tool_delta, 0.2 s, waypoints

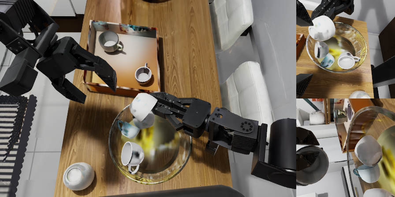R 17 542 214, -81 32 49, -55 -13 -83, 12. L -112 481 202, 49 83 -27, -87 47 -12, 92. Camera 714, 1 93 38, 100 -1 0

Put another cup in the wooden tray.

R491496507494492499488 L488483495504493506501
